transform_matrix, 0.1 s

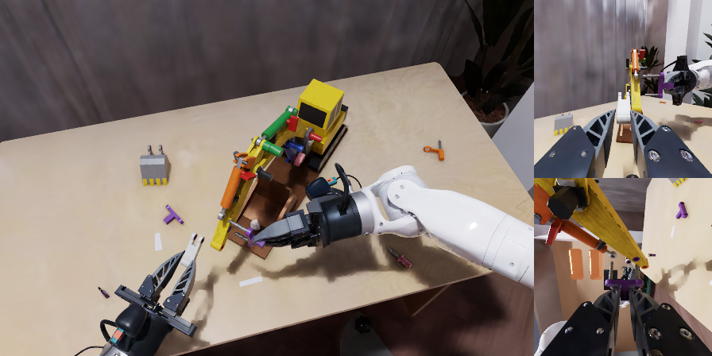R 354 4 189, -1 100 -5, 3 -5 -100, 12. L 361 138 148, 75 -65 7, -66 -75 2, 20. Camera 84 62 819, 52 -12 -84, -23 -97 0
right matrix: 1.000 0.030 -0.008 0.354 0.009 -0.050 0.999 0.004 0.029 -0.998 -0.050 0.189; gripper: 0.012
left matrix: -0.038 -0.657 0.753 0.361 0.057 -0.754 -0.655 0.138 0.998 0.018 0.066 0.148; gripper: 0.020

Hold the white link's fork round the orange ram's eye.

right matrix: 0.999 0.031 -0.007 0.354 0.008 -0.050 0.999 0.004 0.031 -0.998 -0.050 0.189; gripper: 0.000
left matrix: -0.070 -0.690 0.720 0.360 0.078 -0.724 -0.686 0.114 0.995 0.008 0.104 0.166; gripper: 0.000
